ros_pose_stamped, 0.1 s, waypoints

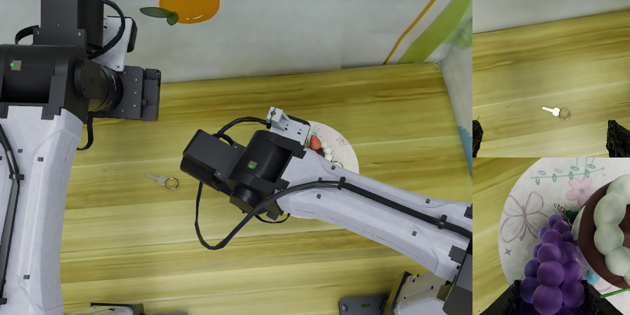R 233 -33 135, 42 -26 -87, -46 -89 4, 41. L 324 189 259, 42 -9 -90, -17 -98 1, 87. Camera -10 52 834, 36 -3 -93, -8 -100 0
right_pose: {position: {x: 0.2328, y: -0.0333, z: 0.1349}, orientation: {x: 0.940, y: -0.224, z: 0.244, w: 0.079}}
right_gripper: {position: 0.0409}
left_pose: {position: {x: 0.3235, y: 0.1885, z: 0.2585}, orientation: {x: 0.972, y: -0.083, z: 0.218, w: 0.025}}
left_gripper: {position: 0.0867}

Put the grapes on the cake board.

right_pose: {position: {x: 0.2374, y: -0.0256, z: 0.1209}, orientation: {x: 0.938, y: -0.235, z: 0.249, w: 0.059}}
right_gripper: {position: 0.0264}
left_pose: {position: {x: 0.3229, y: 0.1886, z: 0.2577}, orientation: {x: 0.972, y: -0.086, z: 0.218, w: 0.025}}
left_gripper: {position: 0.0880}
